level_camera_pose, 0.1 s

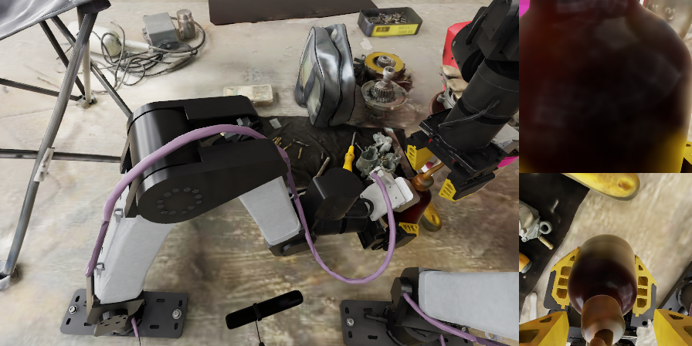R 266 360 264, 2 100 -2, 39 -2 -92, 51. L 257 465 261, 96 20 19, 19 0 -98, 62. Camera 533, -1 80 60, 100 1 0
R566590316502600498539498408051 L564616315596520519519500402062

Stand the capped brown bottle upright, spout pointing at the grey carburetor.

R565590316500600499544499410052 L565613315597517518518500402021
